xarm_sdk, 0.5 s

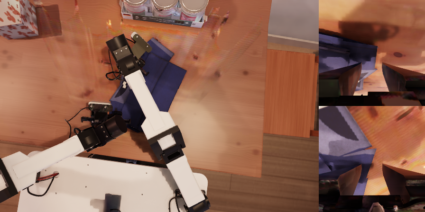R 488 23 21, 36 10 -93, 48 83 28, 35. L 276 59 19, 52 4 -86, -9 100 0, 34. Camera 262 -119 976, 6 0 -100, 16 -99 1
right.set_servo_cartesian([487.9, 23.3, 21.0, 163.2, 14.7, 145.9])
right.set_gripper_position(340)
left.set_servo_cartesian([276.2, 58.8, 19.3, -179.8, 31.2, -175.0])
left.set_gripper_position(337)

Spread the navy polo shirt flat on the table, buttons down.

right.set_servo_cartesian([483.5, 19.2, 14.6, 165.1, 14.3, 146.3])
right.set_gripper_position(234)
left.set_servo_cartesian([272.8, 60.6, 17.9, -180.4, 30.1, -175.7])
left.set_gripper_position(0)
